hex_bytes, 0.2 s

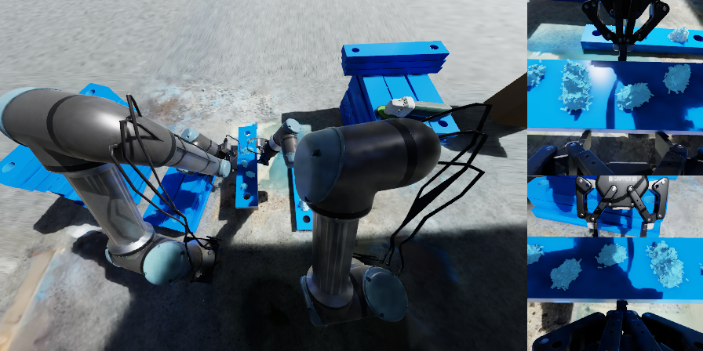R -62 792 446, -50 87 -3, -4 1 100, 0. L -196 807 442, 49 87 1, 4 -1 -100, 88. Camera 940, -5 91 41, 100 5 0

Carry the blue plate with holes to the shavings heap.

88A87F7A383E803848FF780876F75779F7FB7F0000
